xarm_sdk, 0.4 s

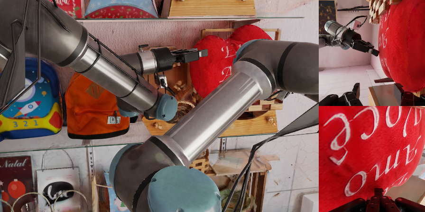R 576 -634 303, 69 62 37, -67 74 0, 0. L 524 -411 332, 20 -97 14, 98 20 -4, 62. Camera -362 -128 432, 94 -15 -30, -16 -99 0
right.set_servo_cartesian([575.8, -633.9, 302.8, -0.4, 68.2, 41.6])
right.set_gripper_position(0)
left.set_servo_cartesian([523.9, -411.4, 332.0, -17.4, 81.7, -96.0])
left.set_gripper_position(606)

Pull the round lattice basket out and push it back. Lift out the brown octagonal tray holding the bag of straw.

right.set_servo_cartesian([529.3, -636.1, 297.0, -0.3, 68.9, 42.1])
right.set_gripper_position(285)
left.set_servo_cartesian([533.6, -376.2, 331.2, -55.2, 69.4, -128.6])
left.set_gripper_position(358)
